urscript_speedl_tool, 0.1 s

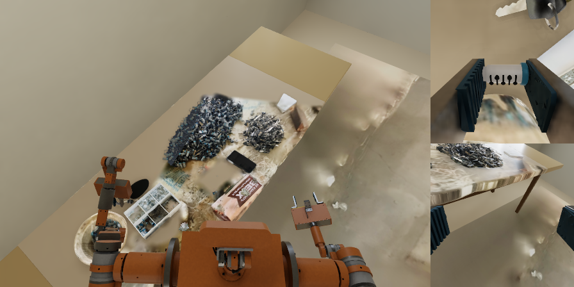R 443 1208 456, 2 36 93, 95 -29 9, 88. L -498 1263 445, -3 94 -34, 99 -1 -11, 30. Camera 1325, 0 84 54, 100 0 0

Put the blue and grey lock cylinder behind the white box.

speedl(in_tool([0.000, 0.000, 0.000, 0.00, 0.00, 0.00]), a=5) # right
rq_move(0) # right
speedl(in_tool([0.000, 0.000, 0.000, 0.00, 0.00, 0.00]), a=5) # left
rq_move(255) # left
